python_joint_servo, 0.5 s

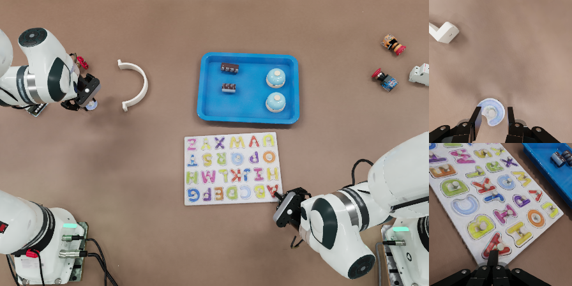R joints 74 14 12 -156 -113 138 133, 107 -140 22, 59 35 -73, 77 -53 37, 0. L joints -23 13 14 -152 -13 165 125, 416 484 29, 0 0 -100, -85 53 0, 37. Camera -110 23 1043, 35 3 -93, 1 -100 -3
right.servo_j([1.296, 0.252, 0.215, -2.728, -1.976, 2.417, 2.317])
right.gripper.move(0.000)
left.servo_j([-0.402, 0.218, 0.237, -2.651, -0.225, 2.887, 2.187])
left.gripper.move(0.037)

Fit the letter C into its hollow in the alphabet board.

right.servo_j([1.299, 0.290, 0.218, -2.720, -1.998, 2.409, 2.354])
left.servo_j([-0.398, 0.262, 0.231, -2.629, -0.229, 2.909, 2.188])
left.gripper.move(0.036)
